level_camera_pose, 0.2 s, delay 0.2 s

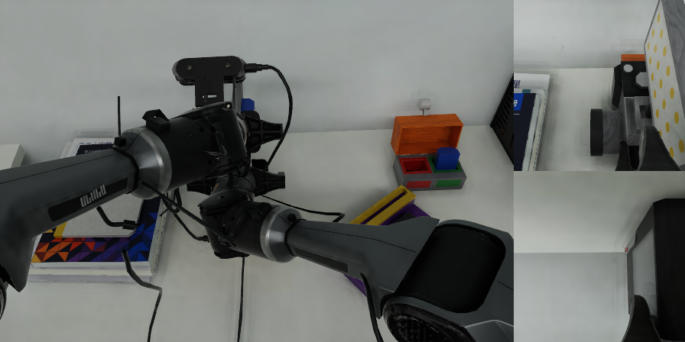R -53 520 483, -1 50 86, -100 -1 -1, 43. L -56 421 468, 0 64 77, 100 0 0, 32. Camera 581, -3 74 67, 100 4 0
R487630371499550586400499499043 L486605367500564577600500500032

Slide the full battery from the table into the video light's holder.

R487630371498550587400499498057 L486602362500565576600500500033
